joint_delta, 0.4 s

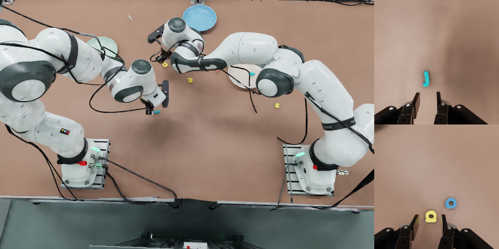R joints 47 65 14 -54 -23 138 19, 511 176 63, 23 25 -94, 72 -70 0, 41. L joints -14 1 -38 -159 5 158 29, 223 225 60, -1 2 -100, -100 -5 1, 31. Camera -295 28 1174, 37 2 -93, 2 -100 -1

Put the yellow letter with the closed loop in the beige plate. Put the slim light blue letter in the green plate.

R496526513541506478475501 L501520504514540515463501
